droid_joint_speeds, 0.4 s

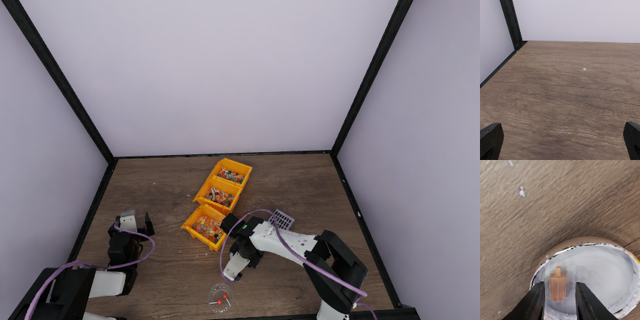R joints 46 102 64 -49 0 -98, 218 -75 26, 2 4 -100, 59 81 4, 22. L joints -4 89 13 62 -16 -2, 361 331 97, 95 21 -23, 20 -98 -5, 87. Camera -55 -30 873, 66 -5 -75, -5 -100 1

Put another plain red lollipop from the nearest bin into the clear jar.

[0.00, 0.00, 0.00, 0.00, 0.00, 0.00, 0.76, 0.00, 0.00, 0.00, 0.00, 0.00, 0.00, 0.00]
